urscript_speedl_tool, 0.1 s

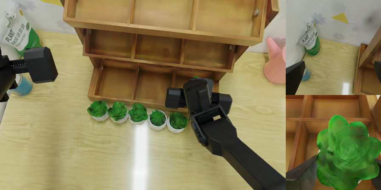R 168 688 248, 10 70 70, 99 -1 -13, 52. L -263 415 228, -11 62 78, 99 0 14, 86. Camera 764, 0 95 32, 100 0 0

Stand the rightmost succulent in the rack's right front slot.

speedl(in_tool([-0.024, 0.006, 0.054, -0.01, -0.05, 0.04]), a=5) # right
rq_move(124) # right
speedl(in_tool([0.000, 0.000, 0.000, 0.00, 0.00, 0.00]), a=5) # left
rq_move(0) # left
